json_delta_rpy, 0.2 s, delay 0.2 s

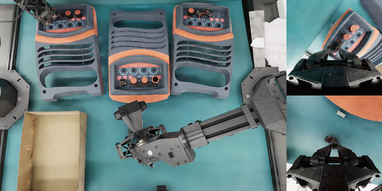R -136 -14 14, 14 6 -99, 36 -93 -1, 18. L 267 293 87, 8 -10 -99, -73 -68 1, 30. Camera -128 -12 675, 20 -2 -98, -2 -100 1

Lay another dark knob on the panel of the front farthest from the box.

{"right": {"position": {"x": 1.3, "y": -0.4, "z": 42.7}, "rotation": {"roll": 0.0, "pitch": 0.1, "yaw": 1.6}, "grip": 0.06}, "left": {"position": {"x": -9.2, "y": -6.5, "z": 37.7}, "rotation": {"roll": 0.2, "pitch": -0.1, "yaw": -4.3}, "grip": 0.48}}
